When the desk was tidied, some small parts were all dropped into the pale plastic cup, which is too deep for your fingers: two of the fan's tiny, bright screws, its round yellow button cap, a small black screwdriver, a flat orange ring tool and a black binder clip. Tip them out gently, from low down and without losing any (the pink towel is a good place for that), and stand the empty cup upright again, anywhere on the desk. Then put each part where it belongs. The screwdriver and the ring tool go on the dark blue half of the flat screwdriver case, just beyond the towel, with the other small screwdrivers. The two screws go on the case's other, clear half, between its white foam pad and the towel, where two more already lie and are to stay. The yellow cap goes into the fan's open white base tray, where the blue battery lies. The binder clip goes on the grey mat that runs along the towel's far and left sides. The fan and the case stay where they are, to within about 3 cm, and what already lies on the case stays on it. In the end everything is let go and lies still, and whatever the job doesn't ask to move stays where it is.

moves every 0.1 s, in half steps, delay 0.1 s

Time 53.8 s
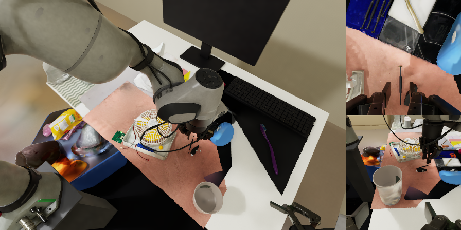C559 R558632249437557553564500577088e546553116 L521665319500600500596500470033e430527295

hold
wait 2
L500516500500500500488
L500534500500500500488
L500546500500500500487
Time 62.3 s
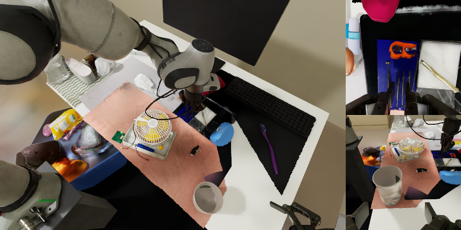C559 R558632249437557553564500577088e546553116 L521670354499600500577501436020e432538310

L490460318501488497508
L488462324500486496500
L488462337500486496508
L488462346500488496500
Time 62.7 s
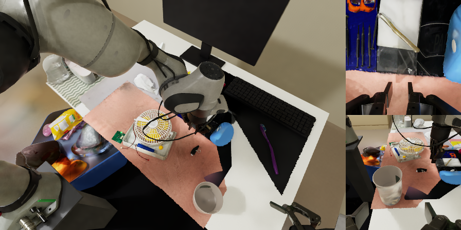C559 R558632249437557553564500577088e546553116 L523669328498600500580502440028e433532300

L487462375500490496505
L487464400499490494500
L486464438499494494500
L484466468499496494500
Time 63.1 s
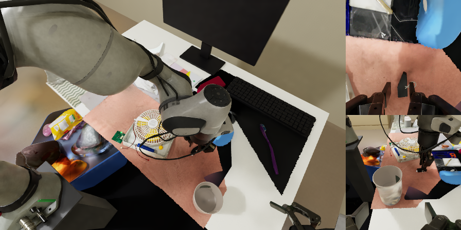C559 R558632249437557553564500577088e546553116 L523669311497600501583503444033e434529293

L484466485497496495500
L487466491497496495500
L487466491497498495500
L487466491497498495500
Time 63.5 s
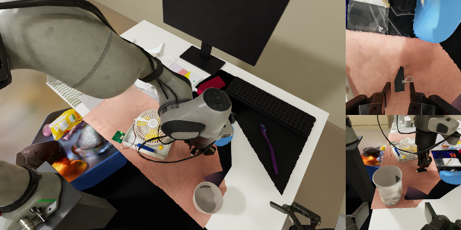C559 R558632249437557553564500577088e546553116 L523669308498600501583502444034e433528292

L486468489
L489474490
L491482491
L497492495
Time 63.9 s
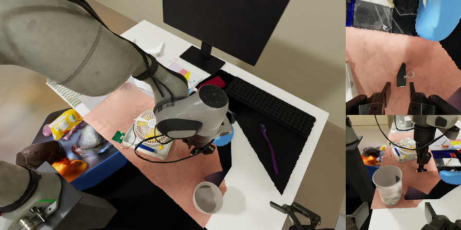C559 R558632249437557553564500577088e546553116 L521665307499600500584501446034e431525291

hold
L504508500
L507510501
L507508501
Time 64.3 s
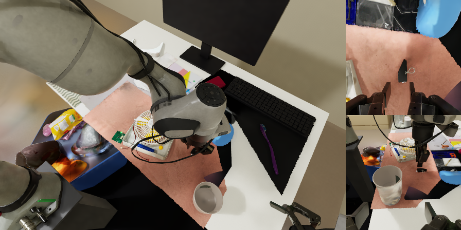C559 R558632249437557553564500577088e546553116 L520664307500600500584500445034e429524290

L507508501
L509508500
L509508500
L507508501
L507506501
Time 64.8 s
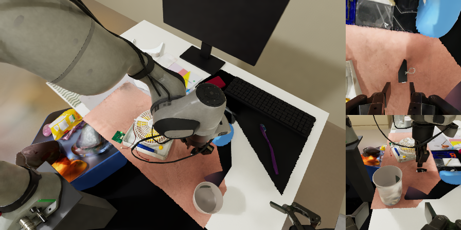C559 R558632249437557553564500577088e546553116 L520664307500600500584500445034e430524290

L507504501
L507500501
L505500502
hold
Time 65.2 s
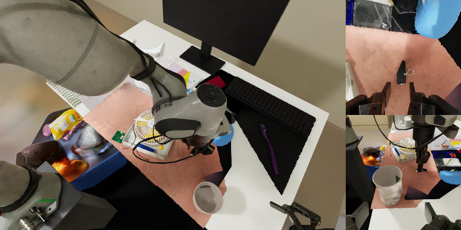C559 R558632249437557553564500577088e546553116 L521665307500600499584500445034e430525291

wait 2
L496498500
L496498500
L496498500
L496498500
L496498500
L496498500
L496512500
L497528499501498502500
L497536499
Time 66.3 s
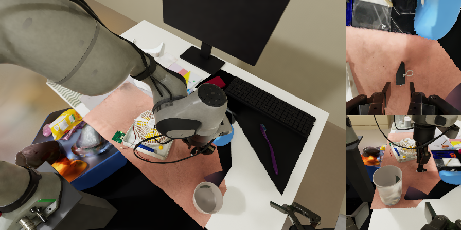C559 R558632249437557553564500577088e546553116 L521665307500600499584500445034e431525291

L498542501
L504540503
L507538505
L511526508505498496500
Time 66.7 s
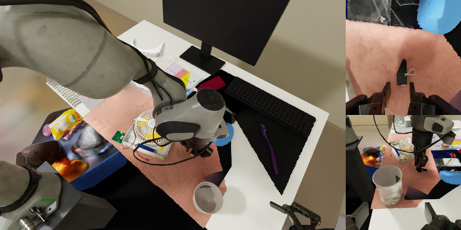C559 R558632249437557553564500577088e546553116 L520669306498600498584500445034e432527292

L513518509505498496500
L513510509505498497500
L511504510505498497500
L511504510505498497500
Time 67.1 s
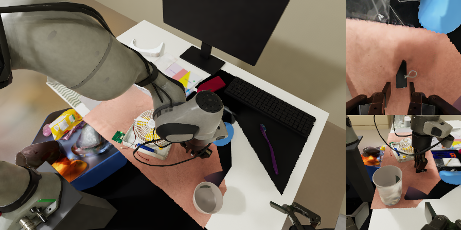C559 R558632249437557553564500577088e546553116 L520672306499600497584500446034e433528293

L509504509505498497500
L508506507505498497466
L504506505504500498466
L504506503504500500467
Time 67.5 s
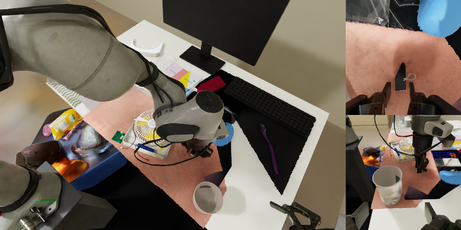C559 R558632249437557553564500577088e546553116 L521672306500600498584499446025e434528292

L502504504502500499483
L501504502502500499483
L499504503500500500483
L496486502
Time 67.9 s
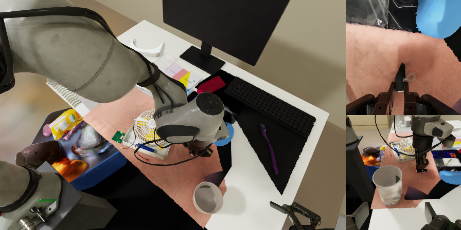C559 R558632249437557553564500577088e546553116 L521672306500600500584500446017e434528292

L496466502
L496450502
L496436500
L490440498
L484448494
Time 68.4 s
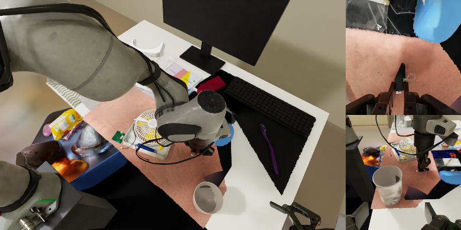C559 R558632249437557553564500577088e546553116 L523671307501600500584499446017e434528292

L482460491
L480468490
L479474488
L479474488
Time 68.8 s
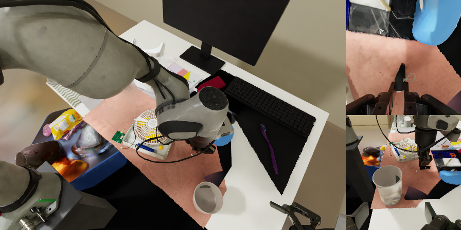C559 R558632249437557553564500577088e546553116 L524667308501600501584500446017e432527291

L481474489
L485480492
L488488493
L491496495
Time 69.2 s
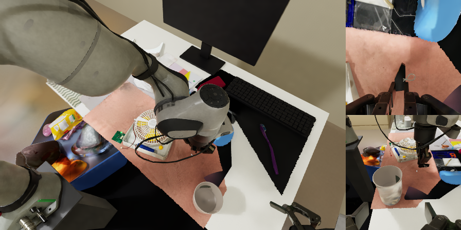C559 R558632249437557553564500577088e546553116 L522664307500600501585501447017e431525291

L496502497
L502506499
L506506499
L507504501
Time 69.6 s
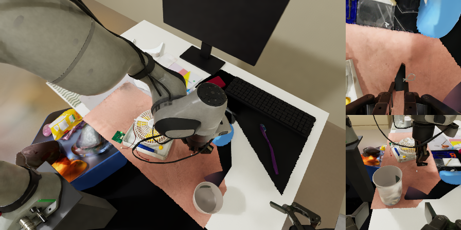C559 R558632249437557553564500577088e546553116 L520664307499600500584500446017e430524290

L507504501
L507504501
L507504501
L507504501
L507504501
L499488521
L490472538
L471454578
L453438609
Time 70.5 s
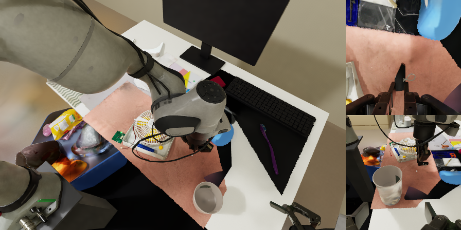C559 R558632249437557553564500577088e546553116 L520663309500600499584499446017e429523291

L434442639
L419452650502496504490
L412470654502496504490
L412484649502496504490
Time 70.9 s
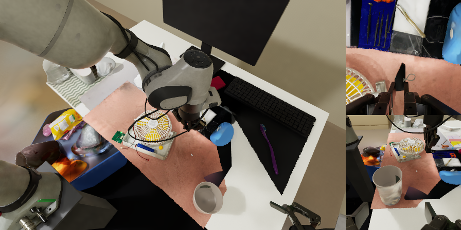C559 R558632249437557553564500577088e546553116 L515657327501600499584498446017e423521295

L415492646
L418492644500496504490
L425492647
L428496650499496503490
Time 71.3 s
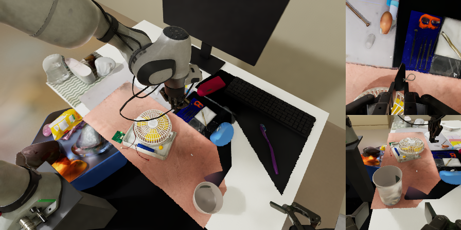C559 R558632249437557553564500577088e546553116 L501656353501600500585499448017e418521301

L439524640
L447554630
L465576597
L480586574
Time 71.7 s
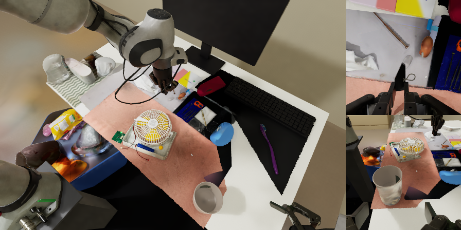C559 R558632249437557553564500577088e546553116 L489657374501600500586499449017e415523308

L499582545
L509574527
L510558515
L508546512
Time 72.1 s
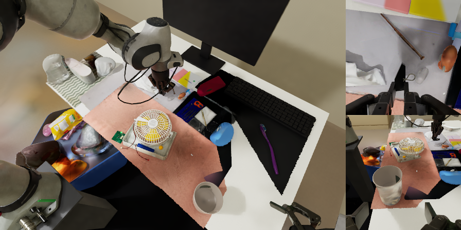C559 R558632249437557553564500577088e546553116 L487667380501600499586499450017e418530314

L505528511
L503516512
L503508512
L502504513
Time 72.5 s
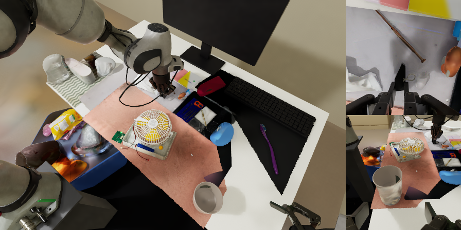C559 R558632249437557553564500577088e546553116 L488672380501600498587498450017e419533316

L501506511504500503514
L502508508504500503512
L500508504502500504512
L499506503501500502505
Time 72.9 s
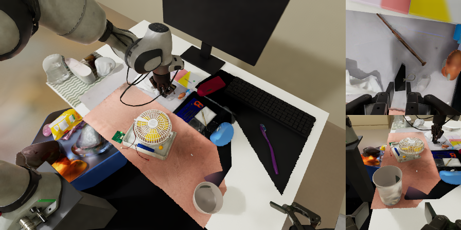C559 R558632249437557553564500577088e546553116 L488673381501600499586499450026e420533316

hold
L496500502
L496498502
L496498502
hold
L496498500
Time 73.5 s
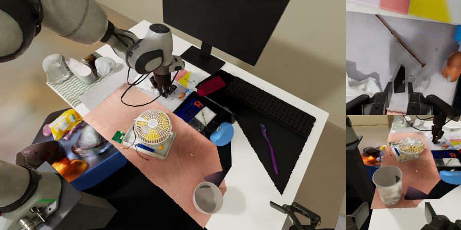C559 R558632249437557553564500577088e546553116 L488673382501600499586499449029e421534317

hold
hold
L497474499
L498450496
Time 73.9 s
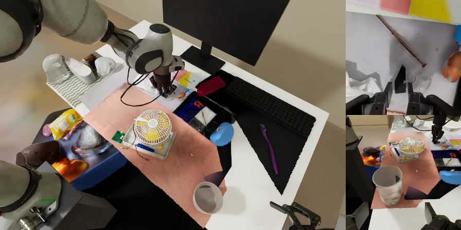C559 R558632249437557553564500577088e546553116 L488673382500600500586500449029e421534316

L505424478
L511400455
L527394409498494501500
L539400370498490501500
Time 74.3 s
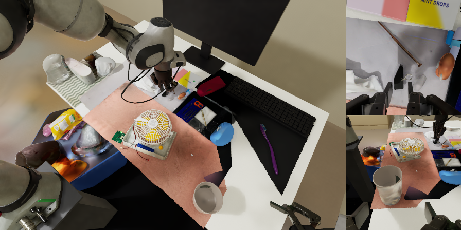C559 R558632249437557553564500577088e546553116 L490666381501600500587500450029e420531314

L546430333498482501500
L548458315498476501500
L546478309498472501500
L544490315498470501500
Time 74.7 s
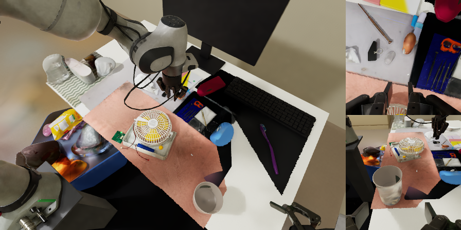C559 R558632249437557553564500577088e546553116 L500656361500600501591500458029e420524304

L547492322499468498500
L548490328499468498500
L550492332498468496500
L551492333498468496500
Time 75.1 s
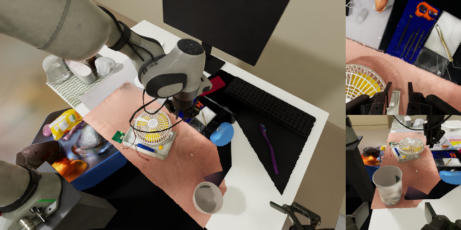C559 R558632249437557553564500577088e546553116 L510657335498600500596502473029e423521295

L547512344498474496500
L541528356498480496500
L530542388498488496500
L524552415499492498500
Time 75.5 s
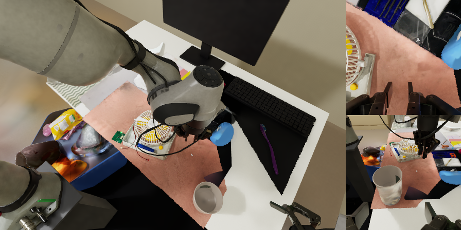C559 R558632249437557553564500577088e546553116 L517658315499600500599501485029e427521288

L513542454
L506530480
L504514498
L504502503
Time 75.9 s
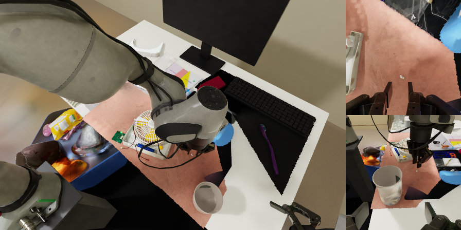C559 R558632249437557553564500577088e546553116 L520664304499600500599501488029e431523286

L505498502
L504498500
hold
hold
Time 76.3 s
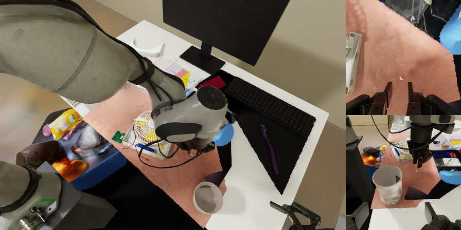C559 R558632249437557553564500577088e546553116 L520664304499600500599501488029e431524286

hold
hold
hold
hold
